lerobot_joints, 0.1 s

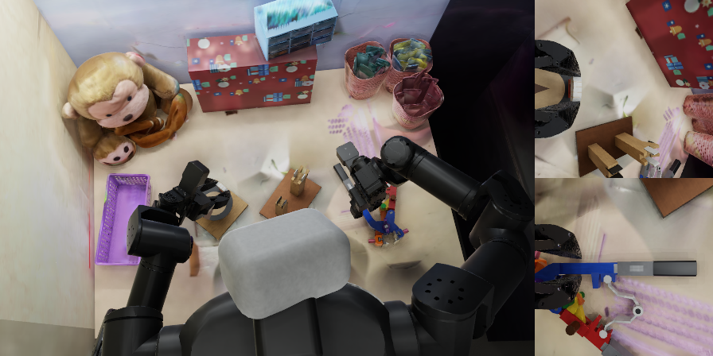R joints -52 -49 71 -88 -124 69 -63, 338 -279 34, -6 -14 -99, 34 -93 11, 26. L joints 2 21 -14 -127 -16 66 -47, 427 119 112, 47 -50 -73, -72 -69 1, 36. Camera 6 15 1266, 35 -2 -93, -10 -99 -2
{"right_j1.pos": -51.6, "right_j2.pos": -49.2, "right_j3.pos": 71.3, "right_j4.pos": -88.5, "right_j5.pos": -123.8, "right_j6.pos": 68.5, "right_j7.pos": -62.8, "right_grip.pos": 28, "left_j1.pos": 1.6, "left_j2.pos": 20.8, "left_j3.pos": -14.1, "left_j4.pos": -126.9, "left_j5.pos": -15.5, "left_j6.pos": 65.9, "left_j7.pos": -47.1, "left_grip.pos": 39}

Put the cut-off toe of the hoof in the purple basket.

{"right_j1.pos": -53.8, "right_j2.pos": -50.9, "right_j3.pos": 71.3, "right_j4.pos": -91.2, "right_j5.pos": -130.6, "right_j6.pos": 68.9, "right_j7.pos": -68.2, "right_grip.pos": 30, "left_j1.pos": 0.8, "left_j2.pos": 21.2, "left_j3.pos": -14.4, "left_j4.pos": -128.4, "left_j5.pos": -15.8, "left_j6.pos": 67.9, "left_j7.pos": -47.8, "left_grip.pos": 29}
